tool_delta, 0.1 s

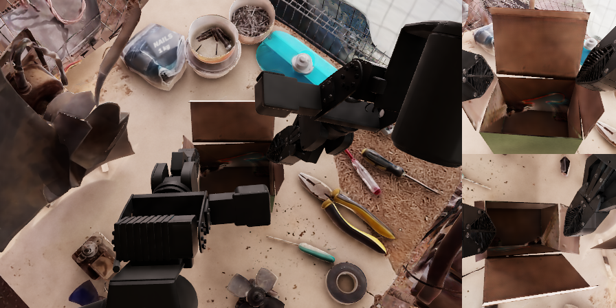R 73 679 269, -41 91 1, 0 -1 100, 0. L -65 688 260, 6 75 66, 7 66 -75, 0. Camera 831, 0 93 36, 100 0 0

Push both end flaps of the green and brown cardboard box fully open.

R492499497500500500500 L493502501499500499500
